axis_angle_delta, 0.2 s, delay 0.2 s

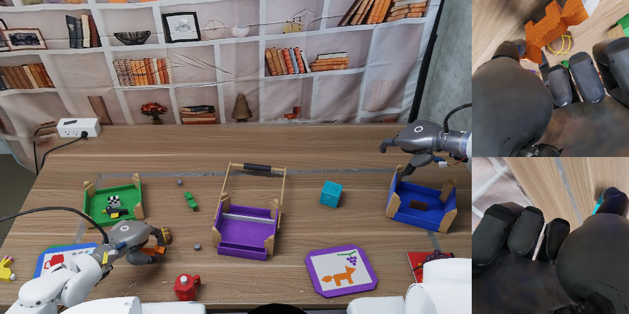R 594 -417 203, 31 -5 -95, -87 -42 -26, 71, tips -70 -124 233, -69 -208 232, -28 -136 138, -7 -141 132, 7 -152 120. L 434 245 46, 16 -28 -94, 98 -3 18, 16, tips -61 154 218, -62 181 219, -32 148 126, -15 158 120, 5 162 111. Camera -182 47 963, 73 -2 -68, -4 -100 -1

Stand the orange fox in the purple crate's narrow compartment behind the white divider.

right gripper: 7.2; thumb: 0.0 0.0 0.0; index: 0.0 0.0 0.0
left position: 1.0 -2.0 8.6; rotation: 0.44 -0.35 -0.83 1.2; gripper: 0.0; thumb: 0.0 0.0 0.0; index: 0.0 -0.1 0.0
